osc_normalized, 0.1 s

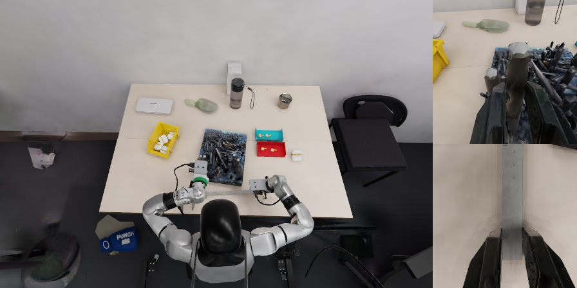R 239 -194 13, 2 41 -91, 100 -1 1, 17. L 344 48 179, 93 -17 -33, -19 -98 0, 16. Camera -29 12 1076, 45 -2 -89, -6 -100 -1

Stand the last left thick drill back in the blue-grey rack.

[0.000, 0.000, 0.000, 0.000, 0.000, 0.000, 1.00, -0.002, -0.001, -0.006, -0.001, 0.000, 0.008, 1.00]
